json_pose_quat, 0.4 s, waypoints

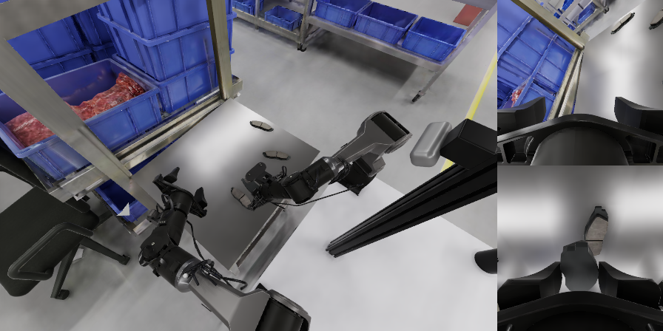R 227 48 110, 53 1 -85, 3 100 3, 39. L 363 206 236, 60 -71 -37, -65 -16 -74, 85. Camera 58 294 766, 34 -39 -86, -75 -66 0
{"right": {"position": [0.227, 0.048, 0.110], "rotation": [0.274, 0.017, 0.961, 0.010], "gripper": 0.039}, "left": {"position": [0.363, 0.206, 0.236], "rotation": [0.016, -0.514, 0.648, -0.561], "gripper": 0.085}}

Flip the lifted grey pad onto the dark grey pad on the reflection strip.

{"right": {"position": [0.240, 0.049, 0.116], "rotation": [0.307, 0.000, 0.952, 0.004], "gripper": 0.000}, "left": {"position": [0.364, 0.206, 0.236], "rotation": [0.016, -0.515, 0.648, -0.561]}}
